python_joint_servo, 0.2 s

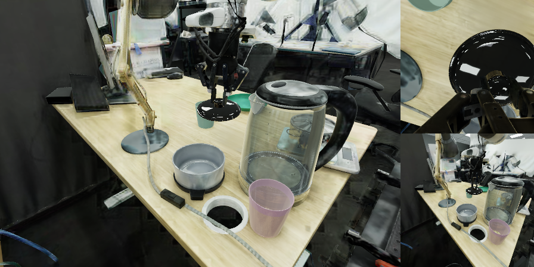R joints 6 12 8 -119 2 132 -101, 566 141 154, 2 5 -100, -92 -39 -3, 29. Camera 204 530 349, 65 -58 -49, -67 -74 -2
arm.servo_j([0.098, 0.215, 0.137, -2.084, 0.033, 2.310, -1.755])
arm.gripper.move(0.029)

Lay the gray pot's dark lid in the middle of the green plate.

arm.servo_j([0.074, 0.229, 0.103, -2.076, 0.052, 2.335, -1.669])
arm.gripper.move(0.000)
